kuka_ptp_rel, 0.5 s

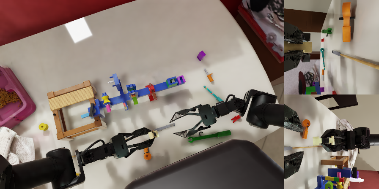R joints -18 -48 82 -60 -34 -58 39, 198 -113 92, 1 97 -25, 100 -1 0, 44. L joints -57 42 -133 -87 -144 40 -1, 196 -24 111, 0 -95 -32, 100 0 0, 14. Camera 168 29 942, 23 -8 -97, -33 -94 0

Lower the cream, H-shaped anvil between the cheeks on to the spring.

R: GRIP(44.3)
L: PTP_REL {A1 3.28, A2 -3.49, A3 1.86, A4 5.19, A5 0.40, A6 3.26, A7 -0.09}
L: GRIP(0.0)
